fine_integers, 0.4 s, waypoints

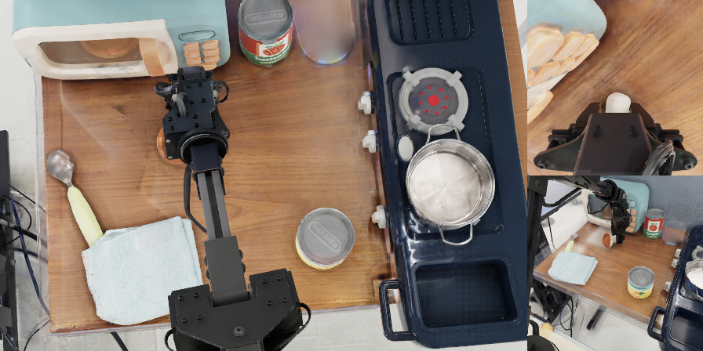R 430 72 19, 14 9 -99, -62 -77 -16, 31. Camera 151 2 992, 20 -1 -98, -6 -100 0
42993,7218,1946,-28347,10004,-1582,3104

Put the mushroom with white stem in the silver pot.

43002,7219,1927,-28396,9877,-1589,1013
